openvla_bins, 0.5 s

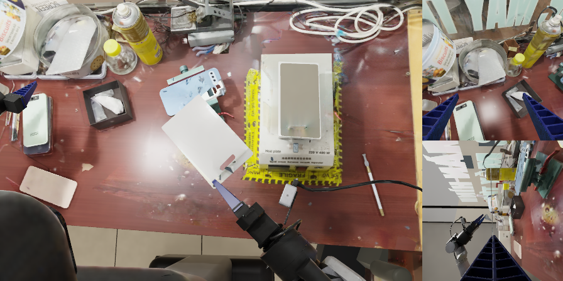R 13 89 720, -65 -72 24, 14 19 97, 1. L -432 -133 756, 30 -60 74, 95 23 -20, 103. Camera 883, -13 -23 -97

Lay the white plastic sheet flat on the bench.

132 185 176 89 146 73 0 128 128 128 128 128 128 255
